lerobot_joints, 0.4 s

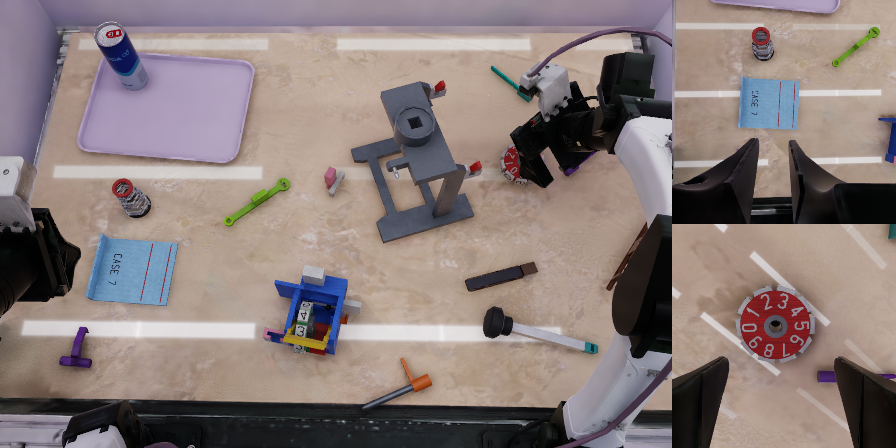R joints -7 116 91 -40 -24 -46, 463 -322 74, 43 35 -83, 68 -74 4, 85. L joints 18 49 69 -61 16 12, 218 337 270, 77 -1 -64, 0 -100 2, 23. Camera 1 -10 907, 37 3 -93, 2 -100 -2
{"right_j1.pos": -7.3, "right_j2.pos": 115.8, "right_j3.pos": 91.4, "right_j4.pos": -40.4, "right_j5.pos": -23.9, "right_j6.pos": -46.4, "right_grip.pos": 99, "left_j1.pos": 17.8, "left_j2.pos": 49.1, "left_j3.pos": 69.2, "left_j4.pos": -61.1, "left_j5.pos": 15.5, "left_j6.pos": 11.5, "left_grip.pos": 27}

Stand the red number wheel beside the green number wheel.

{"right_j1.pos": -6.1, "right_j2.pos": 118.6, "right_j3.pos": 92.1, "right_j4.pos": -41.2, "right_j5.pos": -22.5, "right_j6.pos": -46.9, "right_grip.pos": 100, "left_j1.pos": 19.6, "left_j2.pos": 48.5, "left_j3.pos": 69.5, "left_j4.pos": -57.8, "left_j5.pos": 20.3, "left_j6.pos": 14.8, "left_grip.pos": 25}
